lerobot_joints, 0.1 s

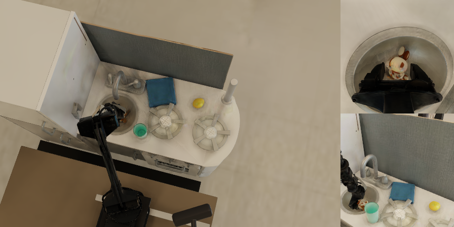R joints 30 52 17 -8 13 110, 297 158 -20, 13 3 -99, 94 32 14, 51. Camera 30 -155 1368, 23 8 -97, 27 -96 -2
{"j1.pos": 29.5, "j2.pos": 52.4, "j3.pos": 17.3, "j4.pos": -8.1, "j5.pos": 12.6, "j6.pos": 109.6, "grip.pos": 92}

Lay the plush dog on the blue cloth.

{"j1.pos": 29.1, "j2.pos": 54.1, "j3.pos": 16.5, "j4.pos": -10.0, "j5.pos": 10.9, "j6.pos": 111.9, "grip.pos": 93}
